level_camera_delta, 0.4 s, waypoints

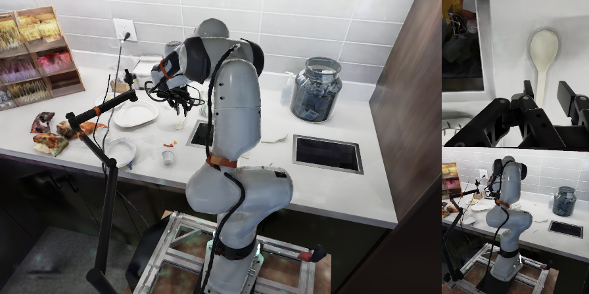R -184 813 1044, -1 100 2, -96 -1 27, 34. Camera 877, 0 71 71, 100 0 0

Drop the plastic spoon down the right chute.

R496500514498498500499
